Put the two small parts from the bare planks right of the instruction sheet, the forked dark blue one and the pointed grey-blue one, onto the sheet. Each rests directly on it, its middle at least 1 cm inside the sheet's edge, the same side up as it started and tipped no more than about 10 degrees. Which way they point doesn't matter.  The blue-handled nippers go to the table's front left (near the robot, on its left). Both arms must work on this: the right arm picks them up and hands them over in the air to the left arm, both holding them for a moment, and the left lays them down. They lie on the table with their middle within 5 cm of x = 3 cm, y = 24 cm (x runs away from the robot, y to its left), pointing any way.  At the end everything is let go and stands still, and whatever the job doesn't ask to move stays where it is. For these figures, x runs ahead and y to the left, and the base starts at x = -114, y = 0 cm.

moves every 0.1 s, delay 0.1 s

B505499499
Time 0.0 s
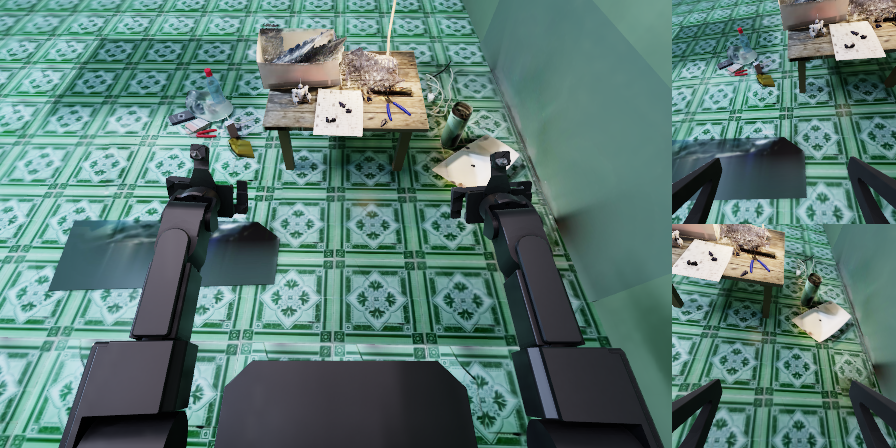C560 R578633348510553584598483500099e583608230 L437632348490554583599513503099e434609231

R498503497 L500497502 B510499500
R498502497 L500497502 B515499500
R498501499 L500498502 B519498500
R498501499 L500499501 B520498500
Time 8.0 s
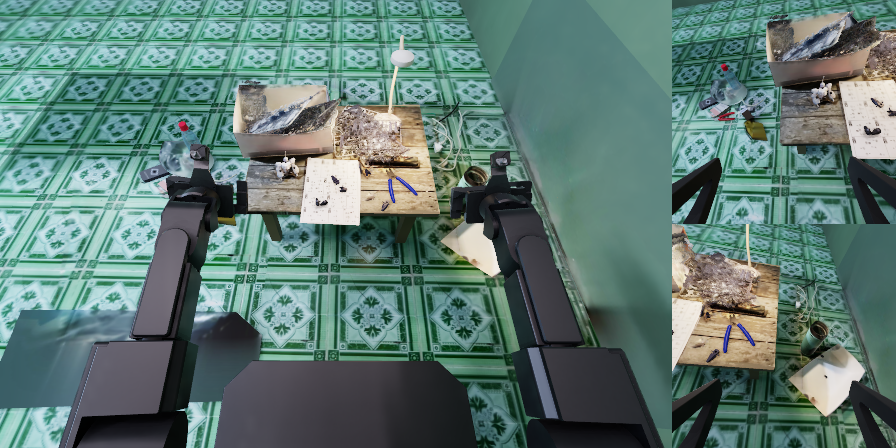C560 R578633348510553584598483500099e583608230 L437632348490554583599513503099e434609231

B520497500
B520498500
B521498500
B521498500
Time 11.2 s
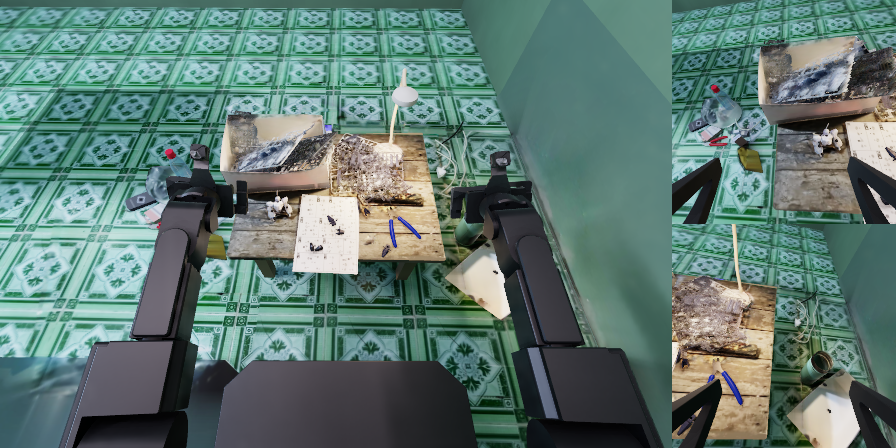C560 R578633348510553584598483500099e583608230 L437632348490554583599513503099e434609231

B520497500
B520497500
B521498500
B521498500
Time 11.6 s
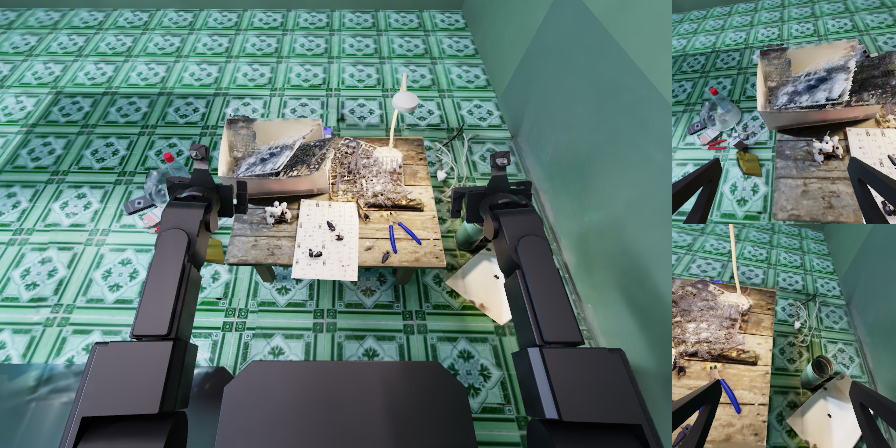C560 R578633348510553584598483500099e583608230 L437632348490554583599513503099e434609231

B521498500
B521497500
B521497500
B521497500
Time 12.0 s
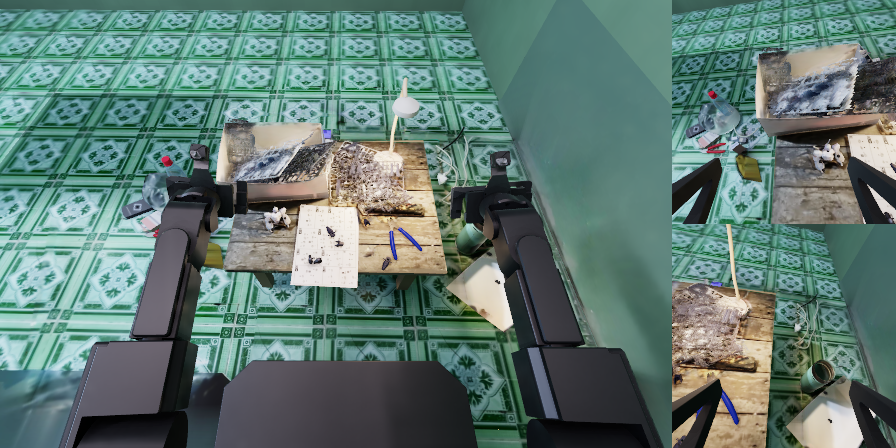C560 R578633348510553584598483500099e583608230 L437632348490554583599513503099e434609231

B521497500
B520497500
B520497500
B520497500
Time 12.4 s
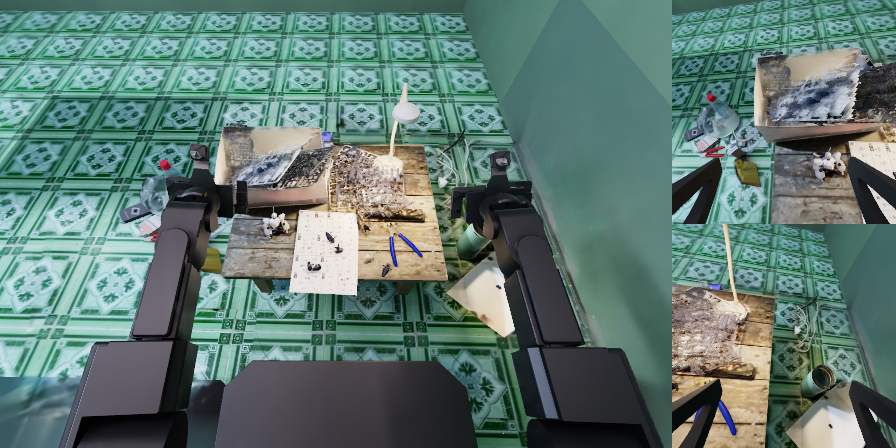C560 R578633348510553584598483500099e583608230 L437632348490554583599513503099e434609231

B520498500
B521498500
B521498500
B521497500
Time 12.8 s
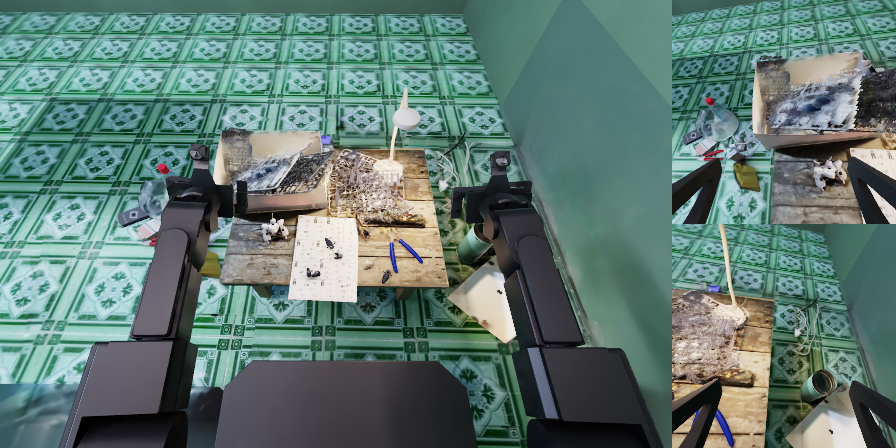C560 R578633348510553584598483500099e583608230 L437632348490554583599513503099e434609231

B521497500
B520497500
B520497500
B520497500
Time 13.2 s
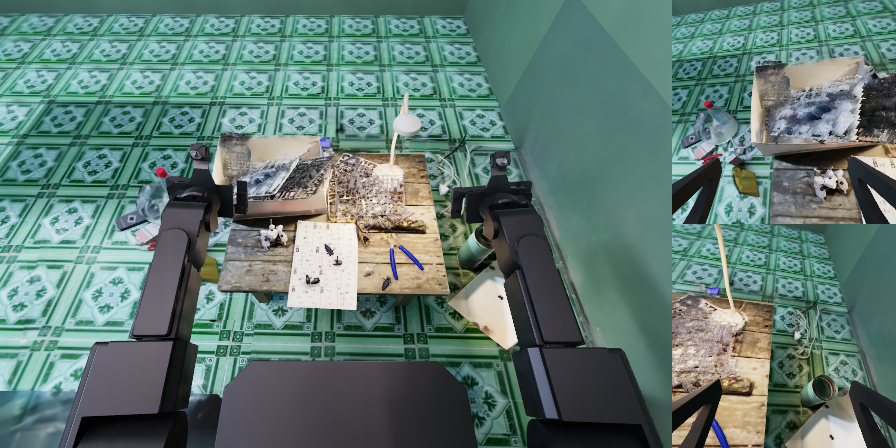C560 R578633348510553584598483500099e583608230 L437632348490554583599513503099e434609231

B521497500
B521497500
B521497500
B521498500
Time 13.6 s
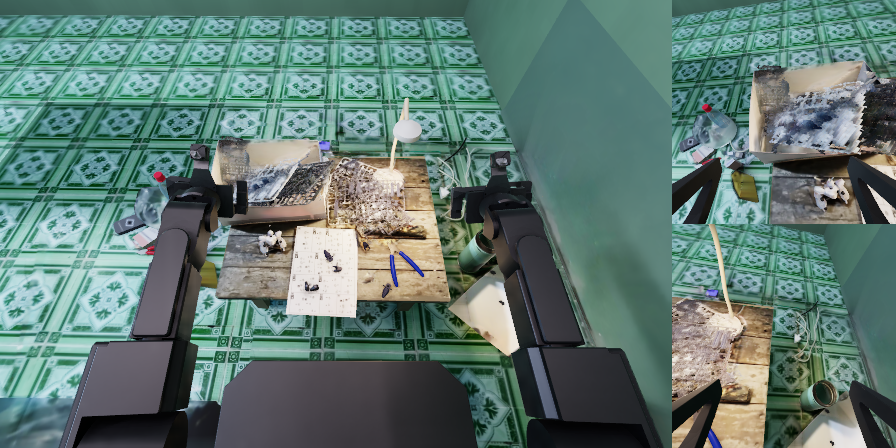C560 R578633348510553584598483500099e583608230 L437632348490554583599513503099e434609231

B521498500
B521498500
B520497500
B520497500
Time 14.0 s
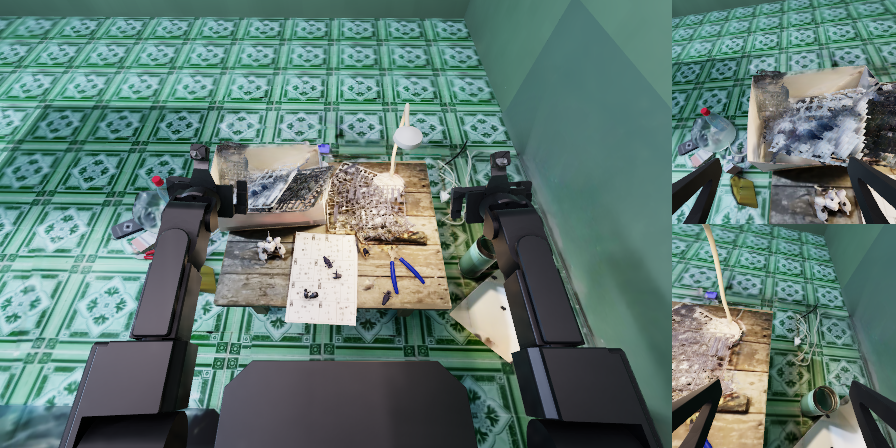C560 R578633348510553584598483500099e583608230 L437632348490554583599513503099e434609231

B520497500
B520497500
B521497500
B521497500
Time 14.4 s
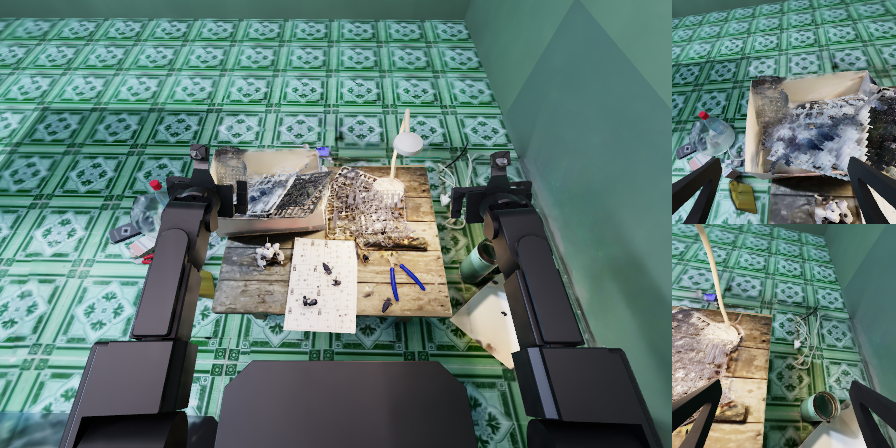C560 R578633348510553584598483500099e583608230 L437632348490554583599513503099e434609231

B521497500
B521497500
B521498500
B521498500
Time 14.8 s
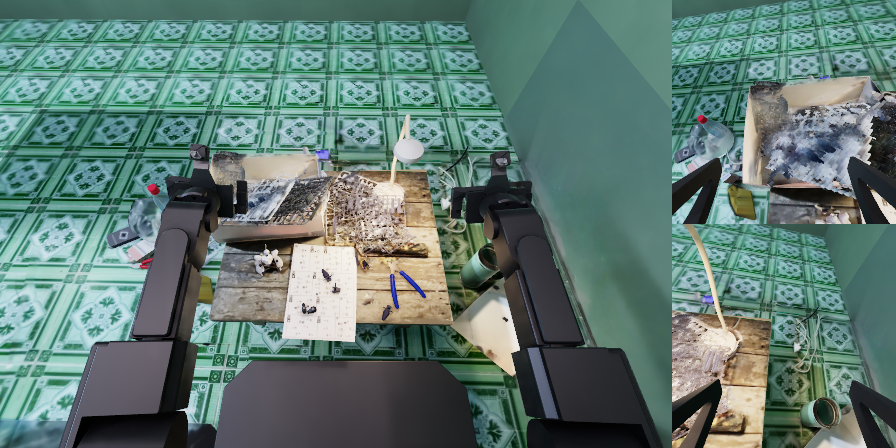C560 R578633348510553584598483500099e583608230 L437632348490554583599513503099e434609231

B520498500
B520497500
B520497500
B520497500
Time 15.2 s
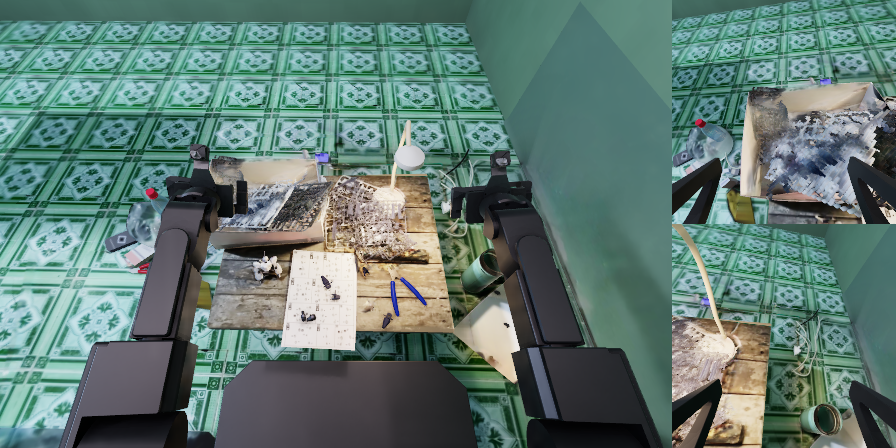C560 R578633348510553584598483500099e583608230 L437632348490554583599513503099e434609231

B521497500
B521497500
B521497500
B521497500
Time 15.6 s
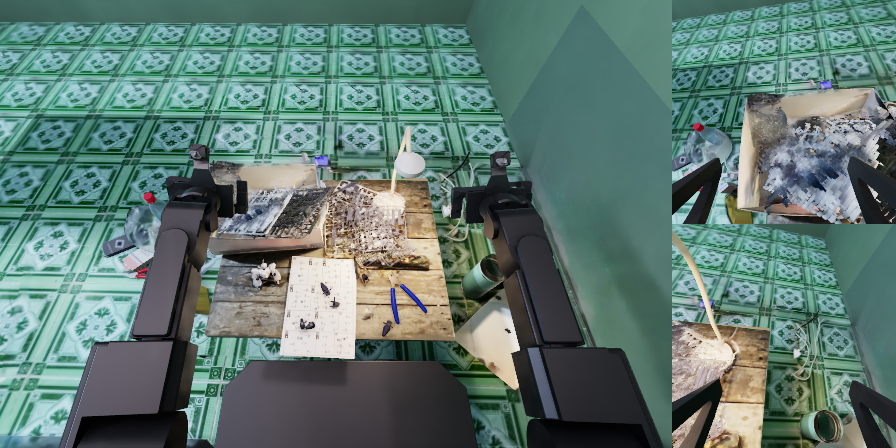C560 R578633348510553584598483500099e583608230 L437632348490554583599513503099e434609231

B521497500
B521498500
B520498500
B515498500
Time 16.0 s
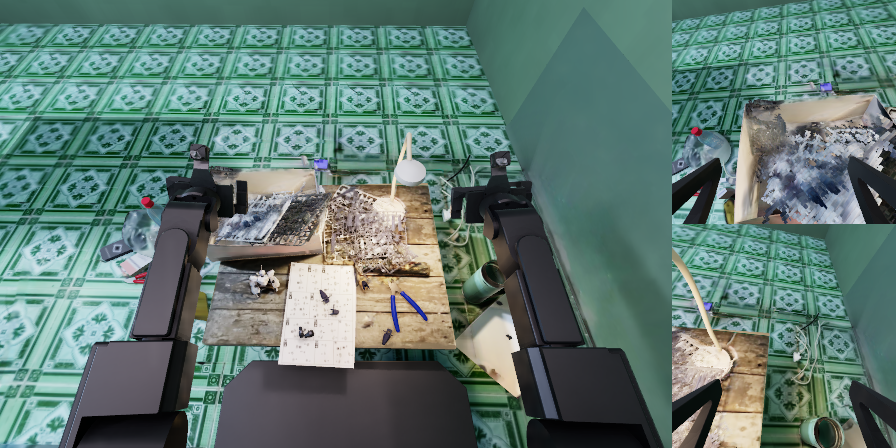C560 R578633348510553584598483500099e583608230 L437632348490554583599513503099e434609231

B510498500
B506498500
hold
hold
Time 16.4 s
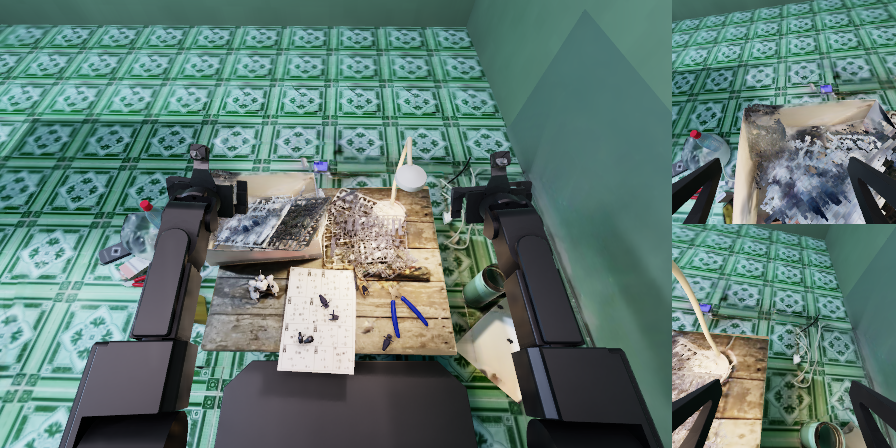C560 R578633348510553584598483500099e583608230 L437632348490554583599513503099e434609231

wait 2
R499505490
R499509479
R498517466497497500489
R498519462495495500489
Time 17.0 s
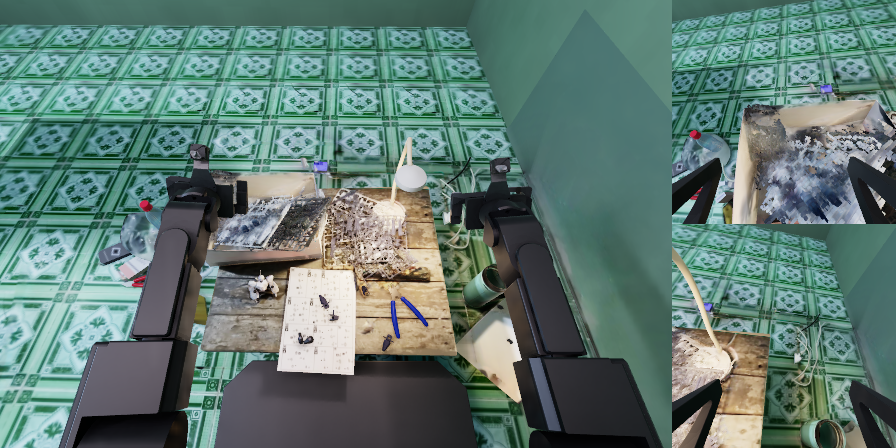C560 R577635343508554584599483501097e584608226 L437632348490554583599513503099e434609231

R499516464495495501494
R504507478497497500500
R504508478497496499492
R501512473495493500491
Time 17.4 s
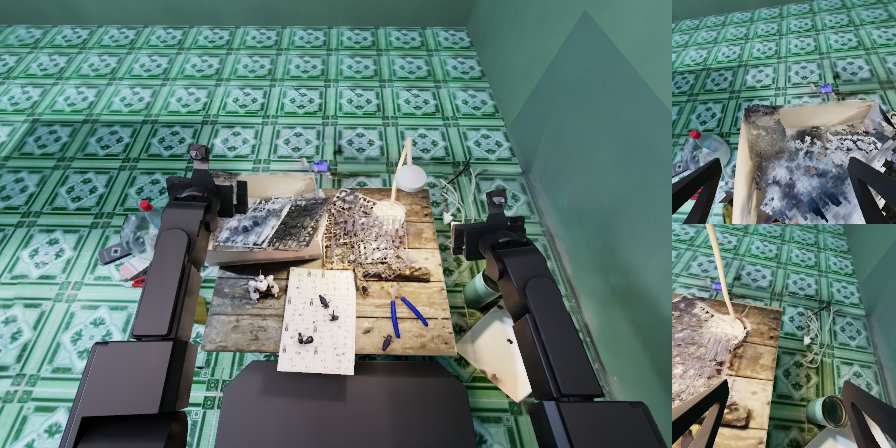C560 R575642331502559581598485509086e586607215 L437632348490554583599513503099e434609231

R502516465494492500495
R503514473495495499500
R500513476495495499492
R496514474495493500491
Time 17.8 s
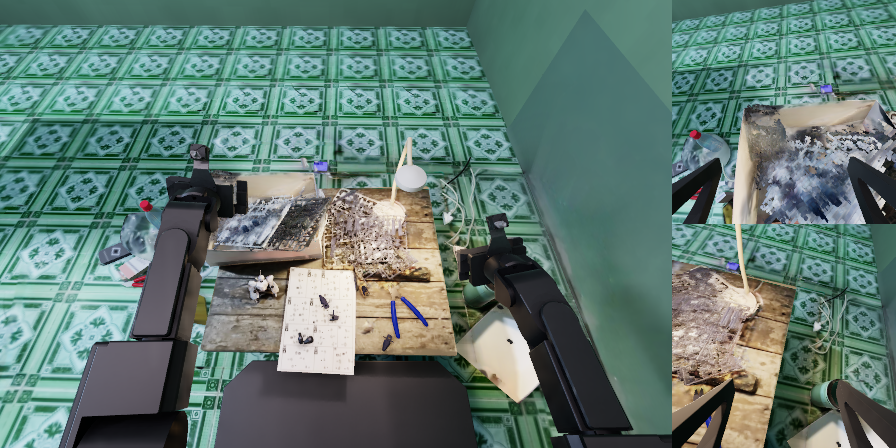C560 R574648319494566575597487519076e591605206 L437632348490554583599513503099e434609231

R498516469494492500495
R499516474495494500500
R498517475495494500492
R495519473494493500492
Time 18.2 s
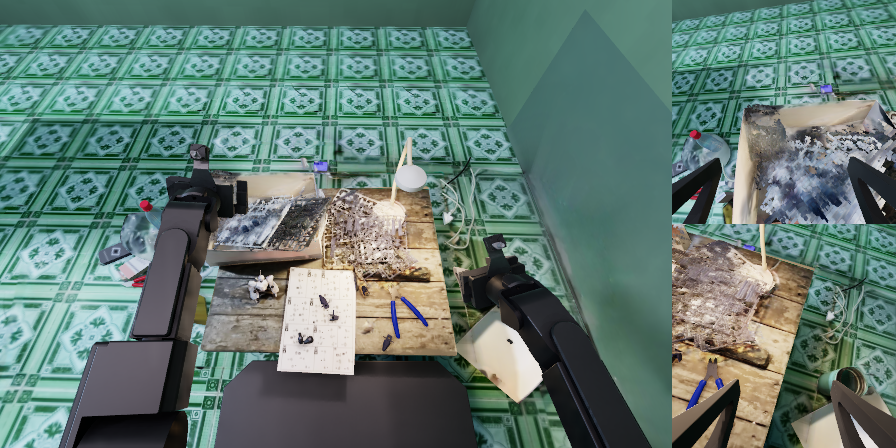C560 R572653309486570570595490529067e595602201 L437632348490554583599513503099e434609231

R496522469493492500495
R498520474493495500500
R498523475493495499491
R494524475494493500491
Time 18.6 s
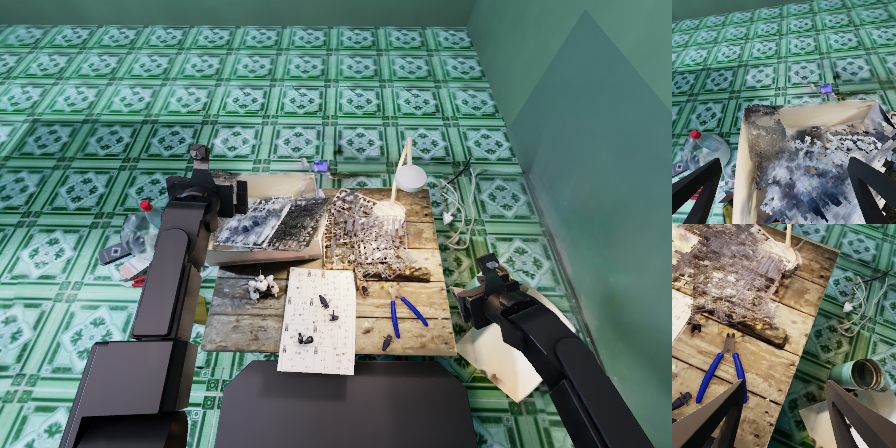C560 R569659301480574564592492538058e597600198 L437632348490554583599513503099e434609231

R494528469492491500500
R499524474493494499500
R499525479494495499492
R494529480494494500492
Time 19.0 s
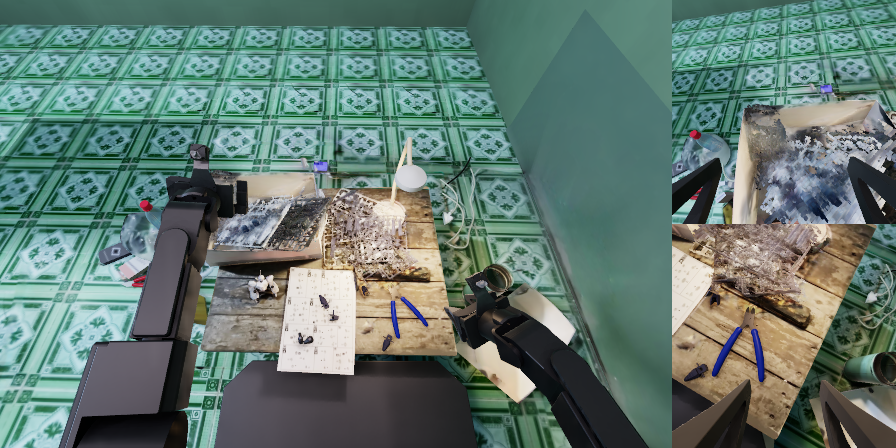C560 R566667293473578557588496547050e599599197 L437632348490554583599513503099e434609231

R493533477493493499495
R498526482494495499500
R498522490496498499494
R499520498499500499494
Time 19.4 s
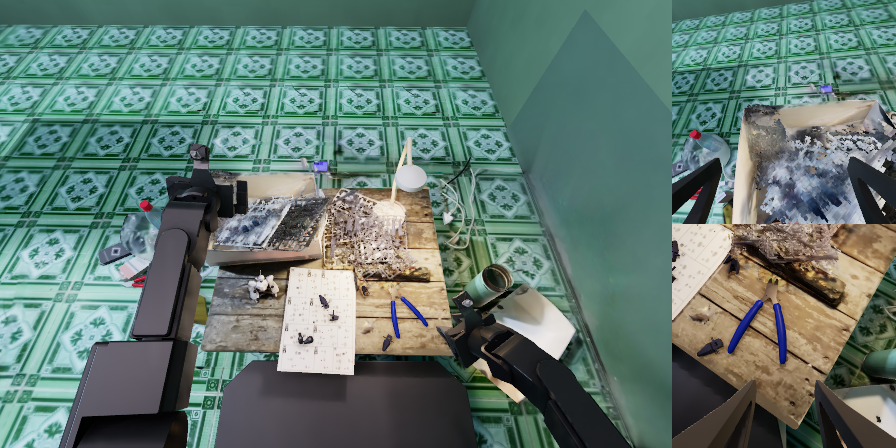C560 R563677285469582549585500553042e599599198 L437632348490554583599513503099e434609231

R496519500
R495517498
R492515497
R492511498
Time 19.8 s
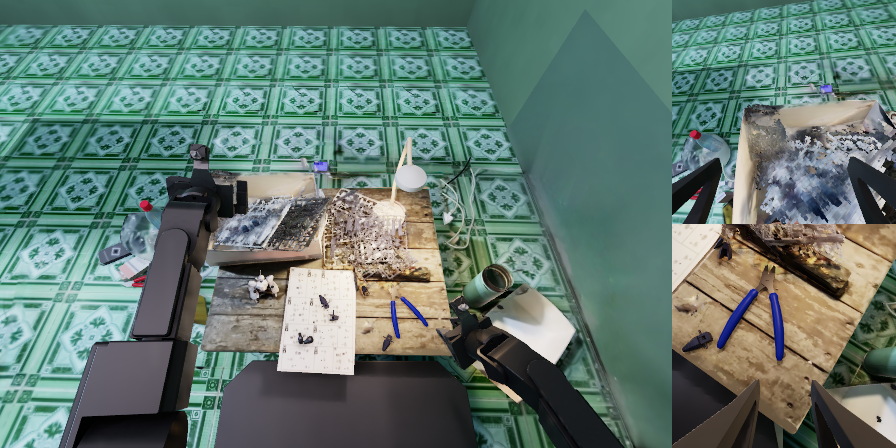C560 R564682285470582549585499553039e599600200 L437632348490554583599513503099e434609231

R494509500
R494508502
R493509503
R492509503
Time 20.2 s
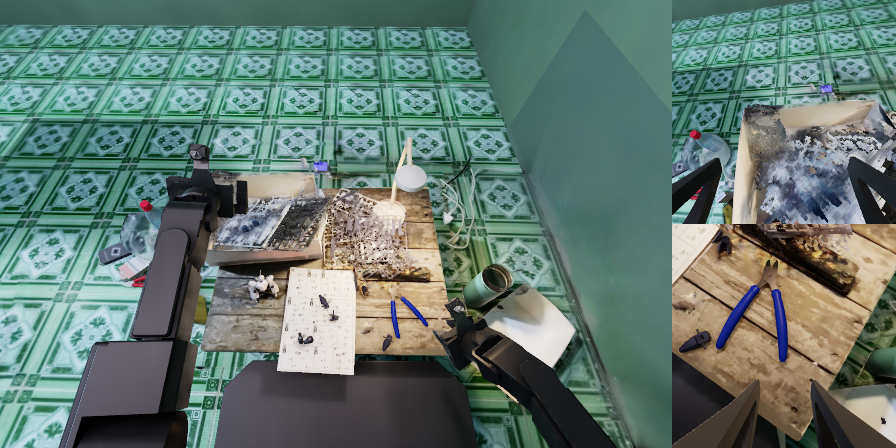C560 R562685285470582549585499553039e597601202 L437632348490554583599513503099e434609231

R494509502
R494506501
R495504500
R495502500
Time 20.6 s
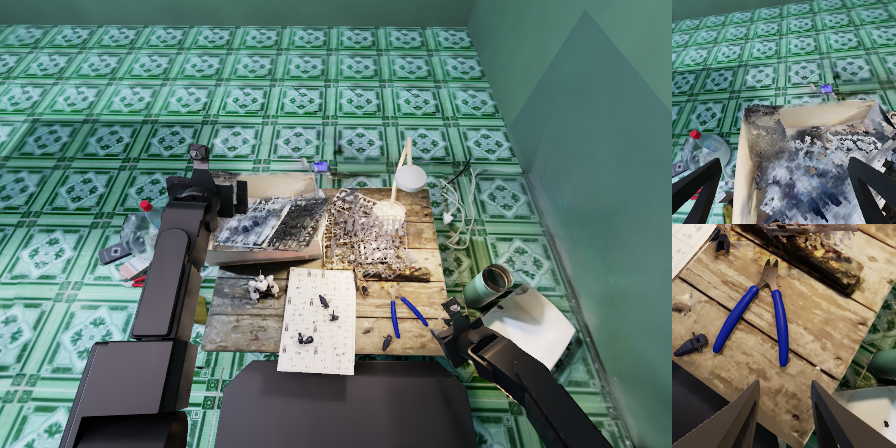C560 R562687286470582549585499553039e596602203 L437632348490554583599513503099e434609231

R496502500
R496502500
R496502500
R498501501
hold
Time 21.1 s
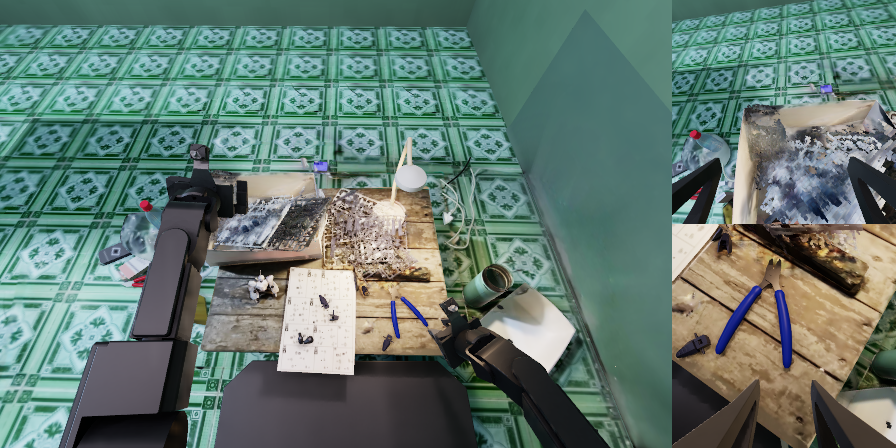C560 R561688286470582549585500553039e596602204 L437632348490554583599513503099e434609231

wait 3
R497508505
R494515511
R494512509
R495511507
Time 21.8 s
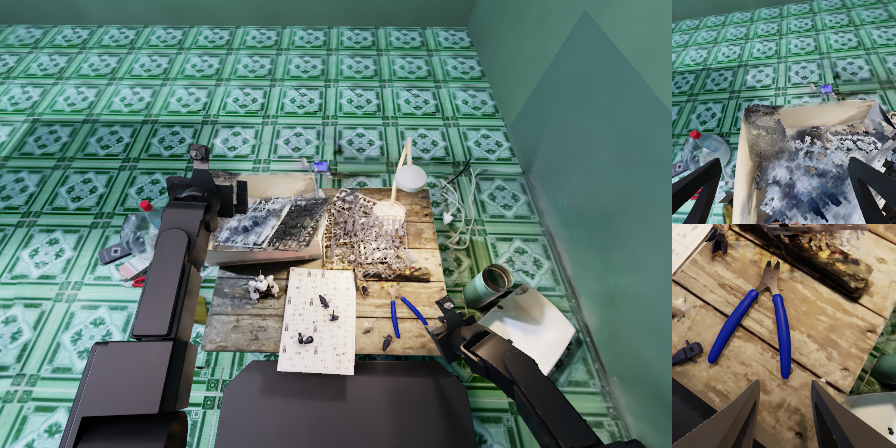C560 R559691289470582549585499553039e594603207 L437632348490554583599513503099e434609231

R497513505
R496516504
R496508505
R498507503
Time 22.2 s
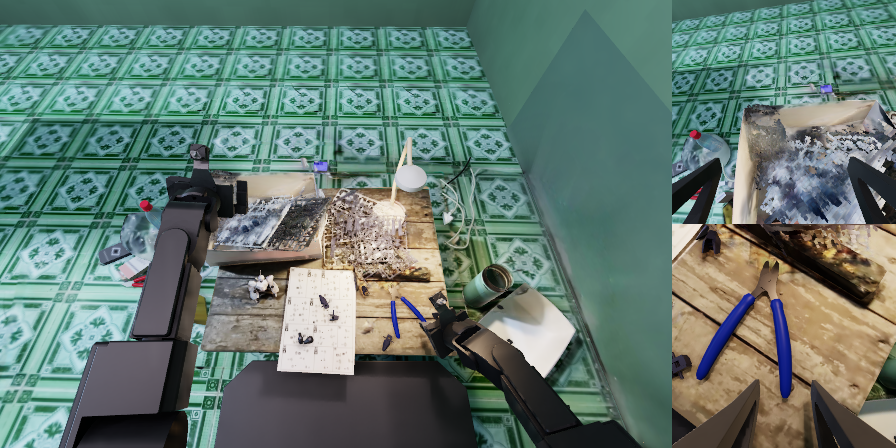C560 R558695292470582549585500553039e592605212 L437632348490554583599513503099e434609231

R499508501
R497508502
R496507504
R497505503
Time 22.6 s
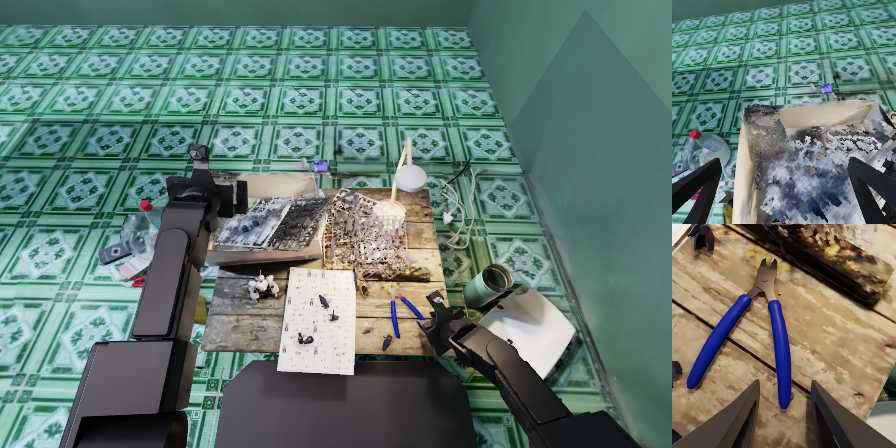C560 R557698293470582549585500553039e591606215 L437632348490554583599513503099e434609231

R499505502
R499506502
R498505501
R498502500
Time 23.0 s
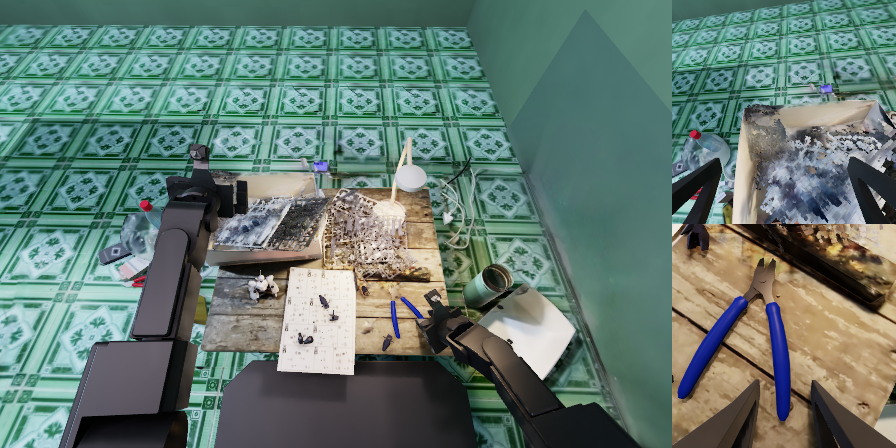C560 R557699294470582549585500553039e590606217 L437632348490554583599513503099e434609231

hold
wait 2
R500502499
R500503499
R500503499500500499461
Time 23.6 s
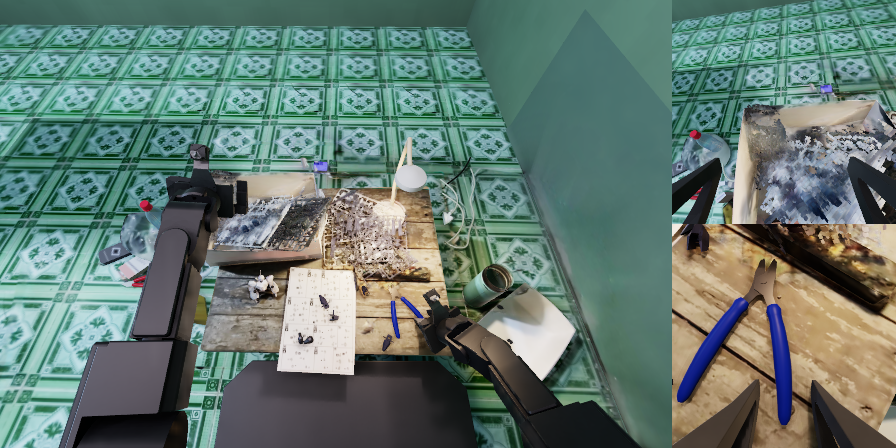C560 R557700294470582549585500553039e589607218 L437632348490554583599513503099e434609231

R499501501500500500461
R498499501500499500476
R500499501500500500489
R499499502500500500489
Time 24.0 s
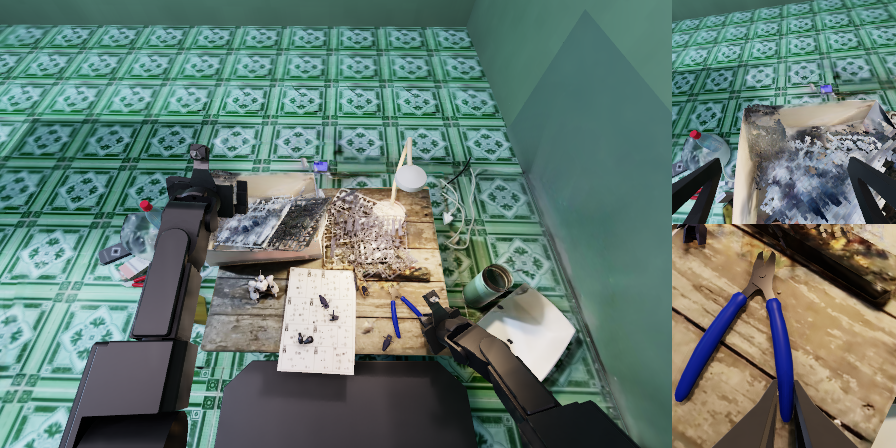C560 R557700294471582549585499553012e589607218 L437632348490554583599513503099e434609231

R499499501500500500489
R496489501 L500502493497498498500
R494479500 L500504486494496497500
R484471500503499502490 L502501481494494495492
R478472493502497501490 L505504475492493494492
R477475492502497501490 L507506474492493494500
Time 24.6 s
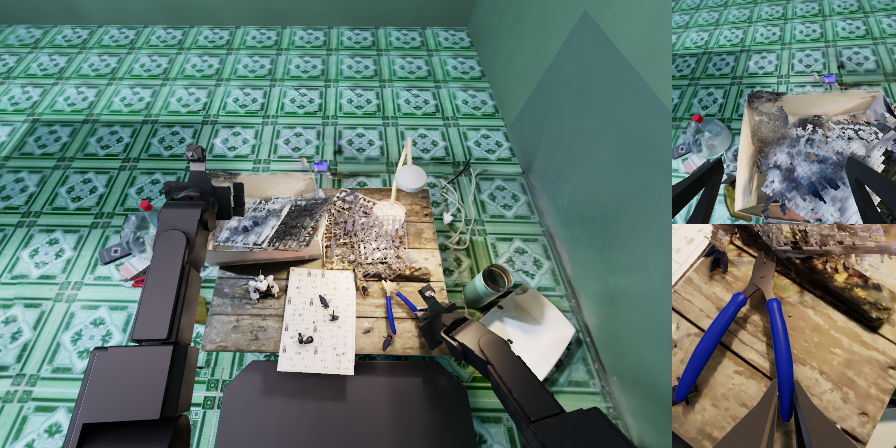C560 R552693294470582548584498555012e589606215 L436633344487562577599511508093e435609229

R469477496504497503490 L506505477493493494495
R464480495503495503490 L505505477492493494495
R464485492502494502490 L504507477492493494500
R465487492502495502490 L505508478492493494494
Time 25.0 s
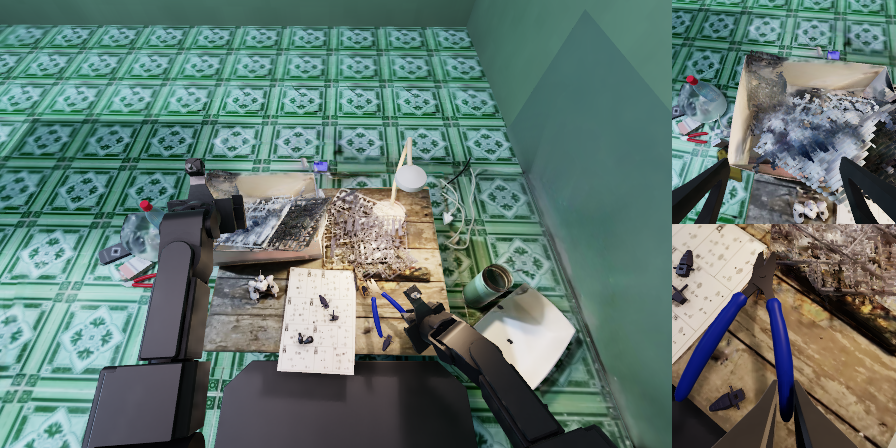C560 R539685292465580549580499560012e586607209 L438637333485574565598504518086e441611224

R465489491502495501490 L506510477491493494494
R465490491502495502490 L506509478492493495500
R463492491502495502490 L506510478492493495494
R464494492502495501490 L507512478491493495494
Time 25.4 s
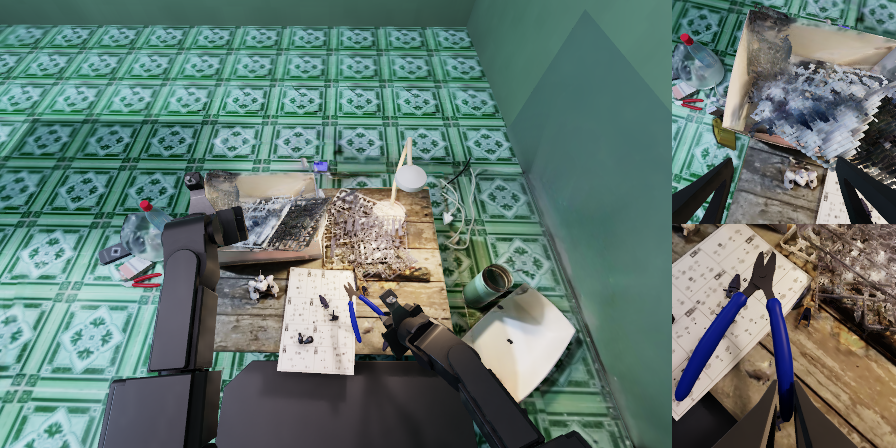C560 R527682290461578548576498565012e582608208 L440641325486582555597500526079e445611222

R464494492501495502490 L507512479492493495500
R463495493502495502490 L509513479492493494494e505500494
R464496496502495502490 L509514478490493494494e503500494
R464497495501495502490 L510513481491495495500
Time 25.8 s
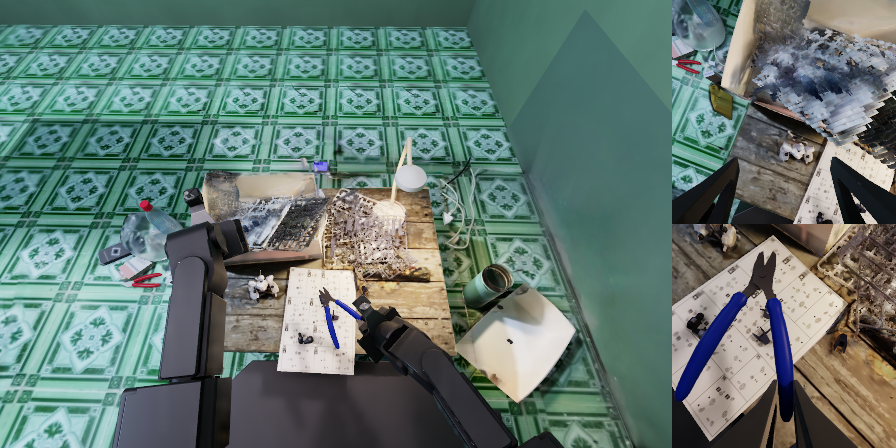C560 R513680287456577547571497571012e576610209 L441647317486590542593497537070e449612220

R465500495501495501490 L510515482491494496494
R465500500502495501490 L514518480490493494494
R465500501502495501490 L515521480489494494500e504500498
R464502502501495502490 L515525477487492494494e502500500
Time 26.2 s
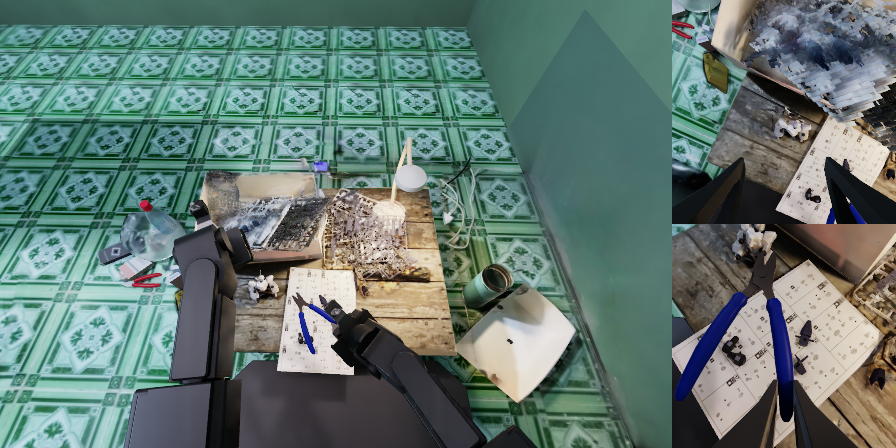C560 R499680286451575545565497576012e569611211 L445651311490595530588495546062e452612219

R465504502501495501490 L518528476485492493494
R480504501500497500490 L513520484490495495500
R488503500500498501490 L518517489492496495494
R494505500e502500511 L518517488491494495494e502500507
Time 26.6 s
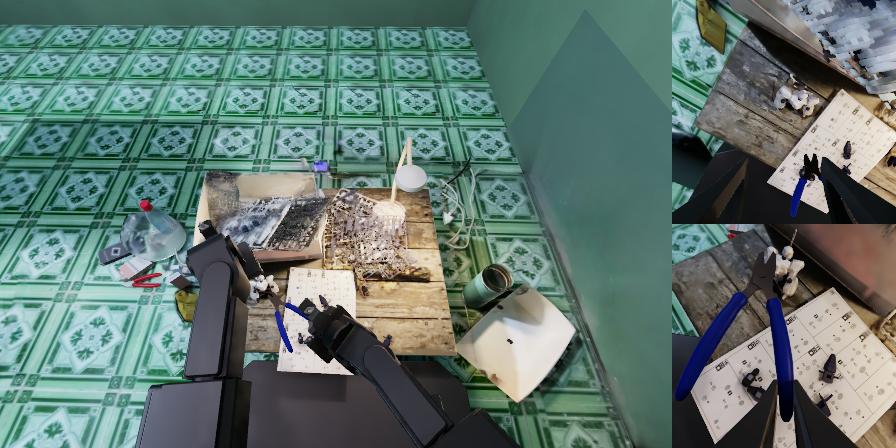C560 R487680287447572544561497579012e563612217 L451659303496599513583496556054e454612220

R493505501e501501513 L518518488490494495500e499500508
R497503501 L513510496494499497500
R504504500 L507506501496498498500
R505504498 L508507500495497498500
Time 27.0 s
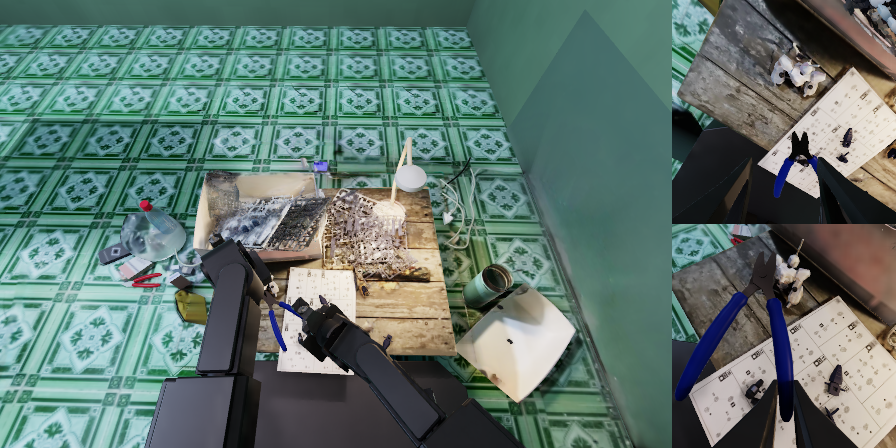C560 R484680288446572544560496580012e562612220 L455664299500600503579498562050e455612221

R504503498 L510508499495497498500e493500510
R504503498 L512507499496498497500e492499509
R504503498e507500505 L509505500497501499500
R504503498e508500506 L499503500
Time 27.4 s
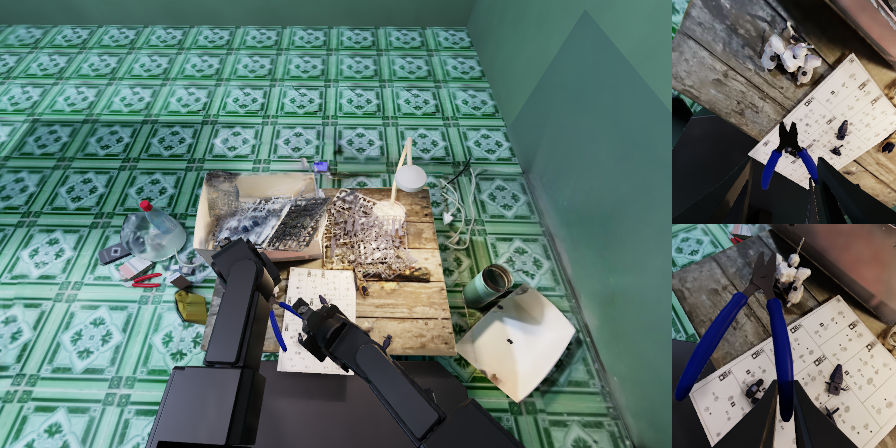C560 R483680288446572544562498579012e563612220 L460666298504600498576499565050e454612224

R504502499501497498490 L501503501497499499494
R508503502 L504504500497498499494e489499510
R505502502 L505504502497498499500e488499512
L499503502
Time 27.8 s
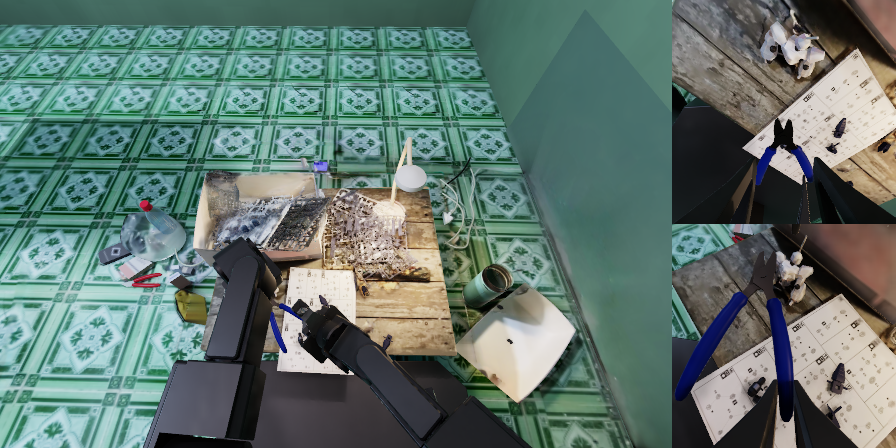C560 R484680287446572543560496580012e564612221 L462667297506600495574499567044e453612226

L498501502
L497501501
L497501501
L497501501
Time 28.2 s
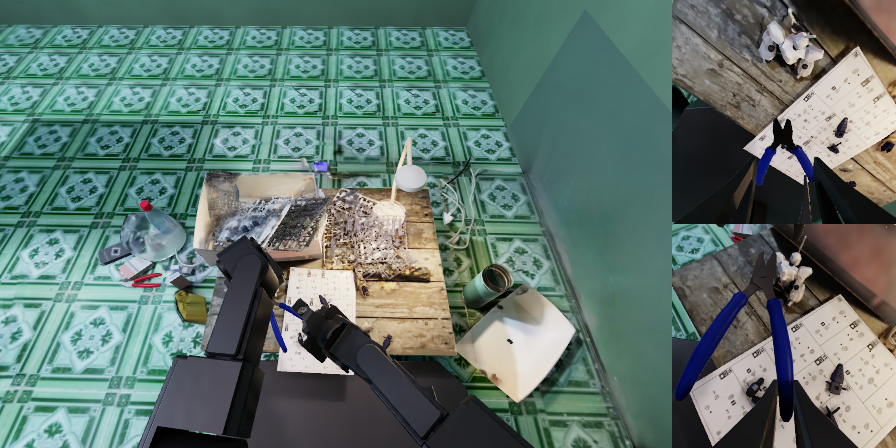C560 R484680287446572543560496580012e564612222 L462667298506600494575500567044e452612227

L497501501
L497501501
L498500501
hold
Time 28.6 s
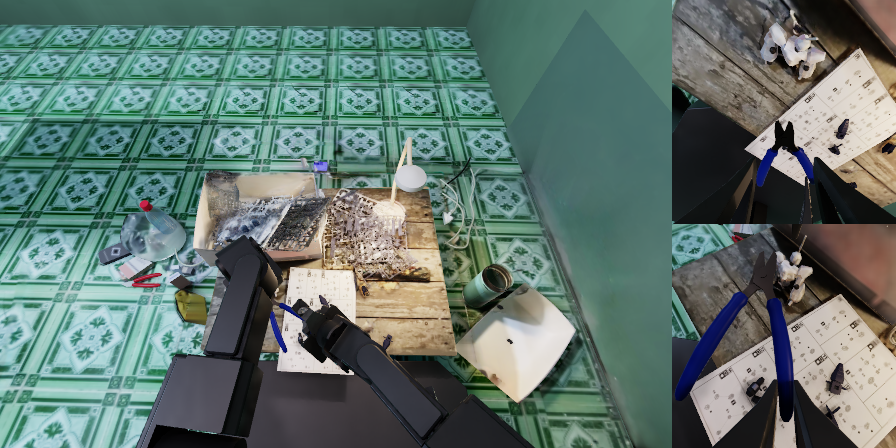C560 R484680287446572543559496580012e564612222 L462668298505600493574500567044e451612227

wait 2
L500509500500499500500
L501516500500498499500
L503517497
L503510497e494499502
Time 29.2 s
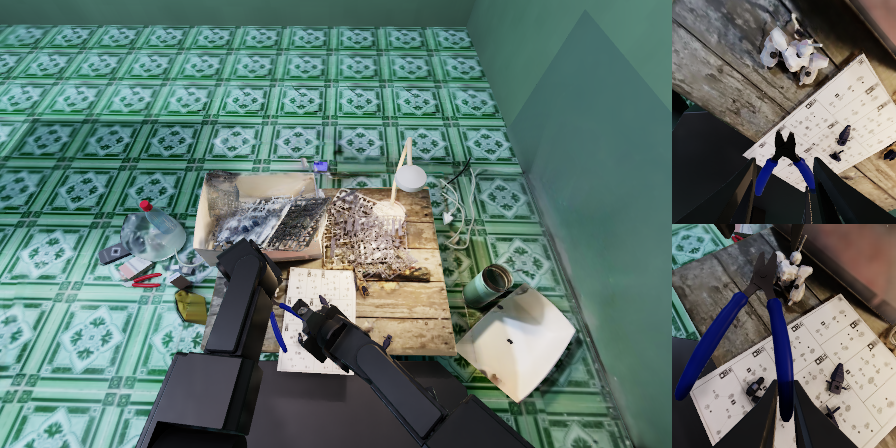C560 R484680287446572543559496580012e564612222 L460671298505600494574500568044e451612228

L506508498e493499503
L501507501501501501500
L500508499
L502508498
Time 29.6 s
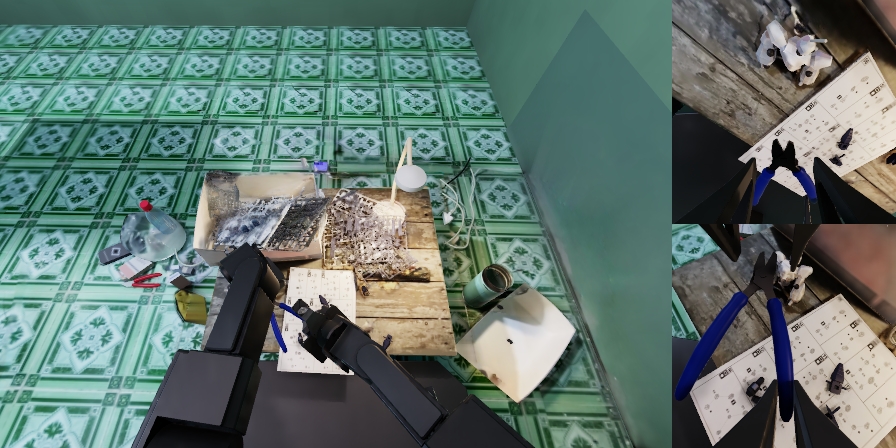C560 R484680287446572543559496580012e564612222 L462675298506600494573499568044e450612229

L502507499e494499503
L504506499e493499504
L498506500
L500505500
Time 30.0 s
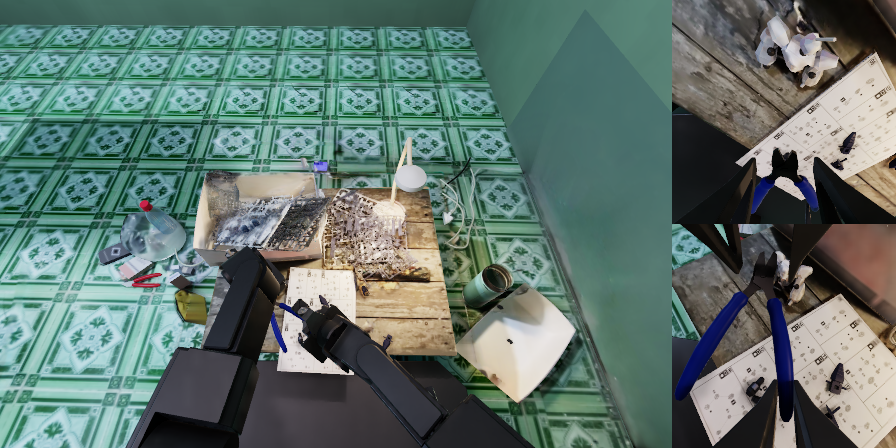C560 R484680287446572543559496580012e564612222 L462677297507600494572499569044e448611229

L502503499
L502500500
L503499501
L503499501
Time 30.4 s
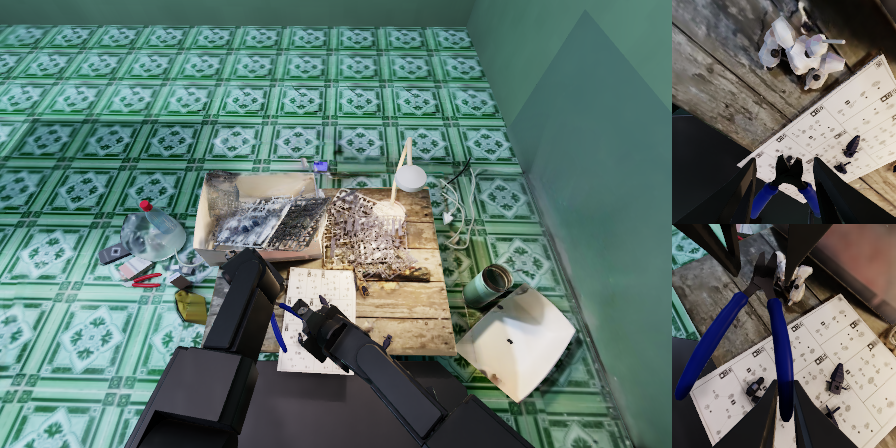C560 R484680287446572543559496580012e564612222 L461679297507600494572500569044e448611230

L502500501
L502500500
L502500500
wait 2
L501500500500500500460
L500500500500500500460
L500500500500500500471
L500500500500500500475
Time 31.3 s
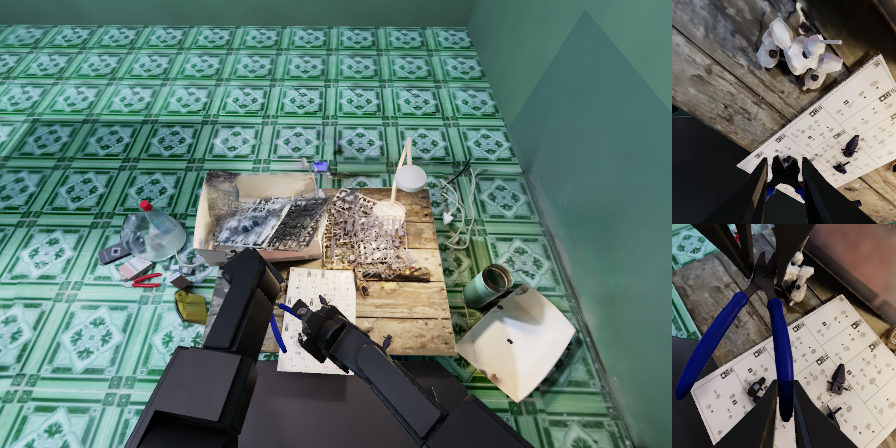C560 R483680287446572543559496581012e564612222 L461678297507600494572499569026e448611230

L500500500500500500475
L500500500500500500475
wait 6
R500500500500500500523
R500500500500500500523
R500500500500500500519
hold
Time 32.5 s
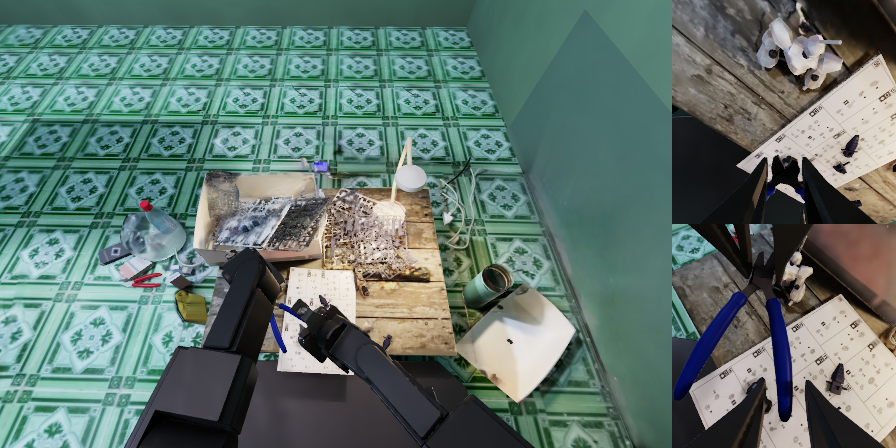C560 R484680287446572543559496580031e564612222 L461678297507600494572499569026e448611230

hold
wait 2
R508493496
R516487491
R520485494497507501500 L493500500
